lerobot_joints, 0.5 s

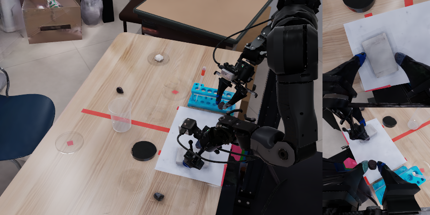R joints -15 52 -46 107 17 6 -9, 143 -52 97, 35 65 -67, 88 -48 0, 23. L joints 14 -27 35 93 -23 19 34, 196 116 17, 47 -12 -87, -25 -97 0, 75. Camera 77 856 912, 21 -70 -68, -96 -29 1
{"right_j1.pos": -15.0, "right_j2.pos": 52.4, "right_j3.pos": -46.3, "right_j4.pos": 106.9, "right_j5.pos": 16.5, "right_j6.pos": 6.5, "right_j7.pos": -9.4, "right_grip.pos": 25, "left_j1.pos": 13.8, "left_j2.pos": -26.6, "left_j3.pos": 35.0, "left_j4.pos": 92.7, "left_j5.pos": -22.9, "left_j6.pos": 18.9, "left_j7.pos": 33.6, "left_grip.pos": 81}

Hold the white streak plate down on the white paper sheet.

{"right_j1.pos": -15.0, "right_j2.pos": 52.4, "right_j3.pos": -46.3, "right_j4.pos": 106.9, "right_j5.pos": 16.5, "right_j6.pos": 6.5, "right_j7.pos": -9.4, "right_grip.pos": 0, "left_j1.pos": 13.1, "left_j2.pos": -25.9, "left_j3.pos": 35.2, "left_j4.pos": 90.1, "left_j5.pos": -22.5, "left_j6.pos": 17.8, "left_j7.pos": 31.1, "left_grip.pos": 38}
